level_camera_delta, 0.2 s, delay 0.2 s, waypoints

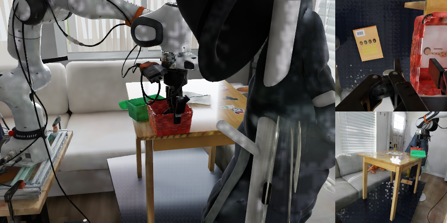R 24 406 934, -1 100 -2, -28 1 96, 40. Camera 472, 0 38 92, 100 0 0

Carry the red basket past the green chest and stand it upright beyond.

R498504499499497498460
